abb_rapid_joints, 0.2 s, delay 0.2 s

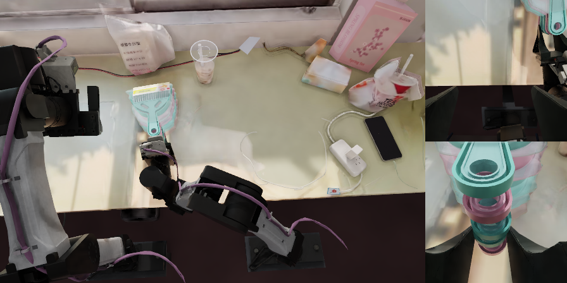R joints 63 126 57 60 55 7, 341 139 50, 99 13 -10, 14 -99 2, 37. L joints 10 86 111 -86 5 11, 280 275 305, 49 1 -87, -2 -100 -3, 87. Camera -6 -15 873, 38 -2 -92, -5 -100 0
T_ROB_R: MoveAbsJ [62.8,126.4,56.6,59.6,54.9,7.0], vmax, fine, tool0;
T_ROB_R: g_MoveTo 36.6;
T_ROB_L: MoveAbsJ [10.4,85.6,111.0,-86.3,4.5,10.7], vmax, fine, tool0;
T_ROB_L: g_MoveTo 87.0;

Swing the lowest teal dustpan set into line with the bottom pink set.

T_ROB_R: MoveAbsJ [63.0,126.3,57.1,59.2,55.1,7.2], vmax, fine, tool0;
T_ROB_R: g_MoveTo 21.0;
